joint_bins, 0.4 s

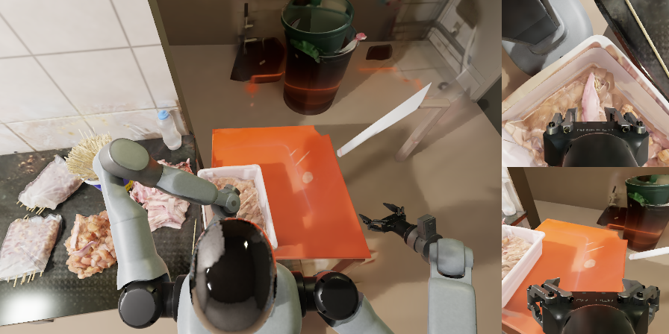R joints -143 47 111 121 55 -32 -50, 298 -459 237, 74 33 -59, 38 -92 -3, 102. L joints 136 73 -73 -119 19 -20 43, 303 52 24, 0 0 -100, 54 84 0, 47. Camera -91 -23 1201, 51 -1 -86, -3 -100 0

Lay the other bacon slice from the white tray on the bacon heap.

128 128 128 128 128 128 128 255 133 129 129 131 134 127 126 118
